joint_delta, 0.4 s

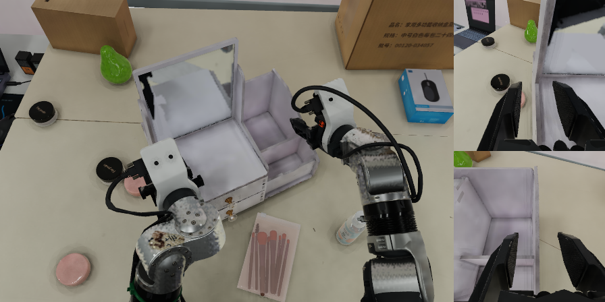R joints -61 -27 9 33 20 45 25, 467 -107 122, 75 42 -51, 48 -88 -1, 43. L joints -35 -3 -7 -30 -43 64 84, 344 136 154, 81 45 -38, 49 -87 0, 32. Camera 64 12 668, 51 3 -86, 6 -100 0

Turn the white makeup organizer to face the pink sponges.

R472532518637472391522501 L525501488542576452423501
